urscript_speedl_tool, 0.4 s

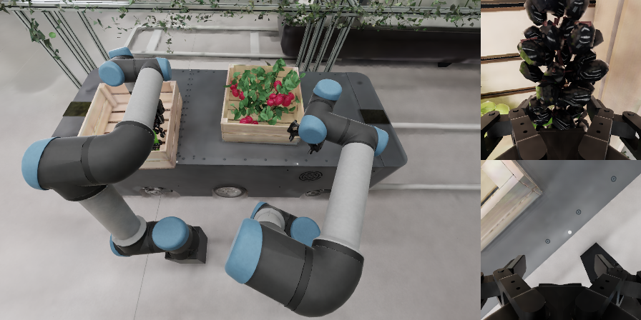R 264 690 481, -1 100 0, 72 0 -69, 85. L -379 721 630, 21 91 -34, 98 -21 4, 61. Camera 832, 2 86 51, 100 -2 0

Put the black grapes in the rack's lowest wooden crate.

speedl(in_tool([0.000, 0.000, 0.000, 0.00, 0.00, 0.00]), a=5) # right
rq_move(0) # right
speedl(in_tool([-0.017, 0.013, -0.052, 0.00, 0.00, 0.00]), a=5) # left
rq_move(192) # left
